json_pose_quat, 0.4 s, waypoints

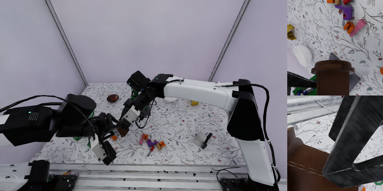R 210 106 190, -27 67 -69, 35 74 58, 29. L 157 126 207, 38 -59 -71, -26 67 -69, 55. Camera -74 2 598, 74 3 -67, 2 -100 -2
{"right": {"position": [0.210, 0.106, 0.190], "rotation": [0.192, -0.122, -0.912, -0.342], "gripper": 0.029}, "left": {"position": [0.157, 0.126, 0.207], "rotation": [0.134, -0.195, 0.905, -0.353], "gripper": 0.055}}

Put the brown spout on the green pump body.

{"right": {"rotation": [0.191, -0.122, -0.912, -0.342], "gripper": 0.000}, "left": {"position": [0.169, 0.113, 0.191], "rotation": [0.140, -0.195, 0.902, -0.360], "gripper": 0.056}}
